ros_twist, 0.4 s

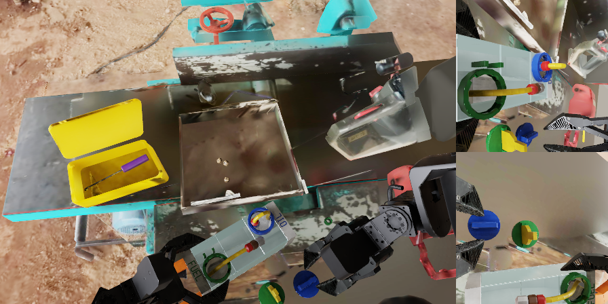R 188 -165 62, 0 43 -90, 100 2 1, 34. L 307 -24 32, 3 -87 -50, -100 -3 0, 86. Camera 173 34 757, 42 -23 -88, -48 -88 0

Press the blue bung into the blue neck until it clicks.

right_twist: {linear: {x: -0.001, y: 0.025, z: -0.058}, angular: {x: 0.01, y: 0.01, z: 0.02}}
right_gripper: {position: 0.034}
left_twist: {linear: {x: 0.000, y: 0.000, z: 0.000}, angular: {x: 0.00, y: 0.00, z: 0.00}}
left_gripper: {position: 0.045}
